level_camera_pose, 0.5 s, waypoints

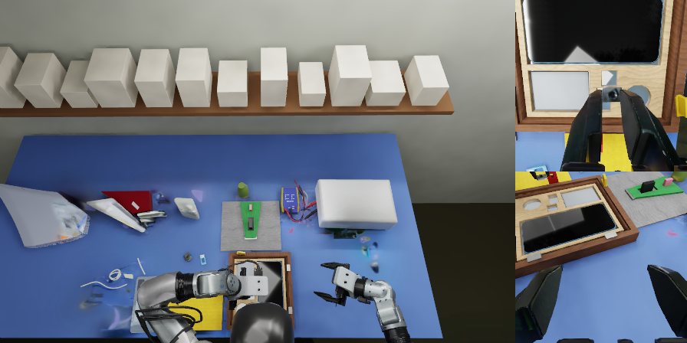R 177 1001 170, -81 50 29, 34 1 94, 75. L -36 1010 135, 35 94 -1, 0 -1 -100, 14. Camera 1095, -1 89 46, 100 1 0
R544750293419550529534501594075 L491753284535594499500499400014

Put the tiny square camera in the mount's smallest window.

L492763282534594499501498400000
